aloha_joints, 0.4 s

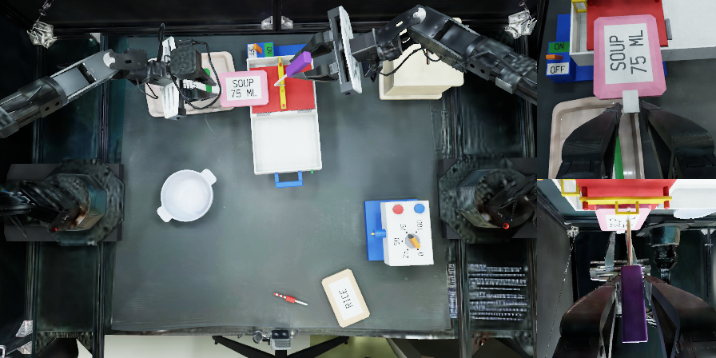R joints -50 8 19 -108 -50 -100, 249 -37 208, -12 85 -51, -99 -13 1, 20. L joints 51 -2 38 -58 37 90, 237 144 129, 4 -70 -71, -100 -6 1, 15. Camera -9 5 871, 7 2 -100, -1 -100 -2
[0.898, -0.037, 0.660, -1.013, 0.639, 1.578, 0.24, -0.865, 0.138, 0.325, -1.885, -0.869, -1.746, 0.32]

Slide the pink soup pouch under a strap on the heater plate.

[0.898, -0.037, 0.660, -1.013, 0.639, 1.578, 0.00, -0.865, 0.128, 0.319, -1.886, -0.871, -1.744, 0.00]
